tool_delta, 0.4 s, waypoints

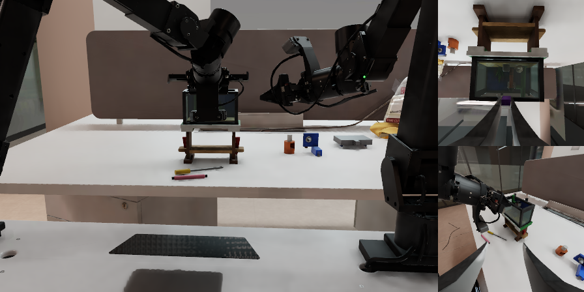R 113 88 816, -77 25 58, 61 6 79, 59. L -21 88 914, 3 49 87, -100 0 3, 14. Camera 264, 0 23 97, 100 0 0

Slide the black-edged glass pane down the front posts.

R500500500500500500501 L500500500500500500515
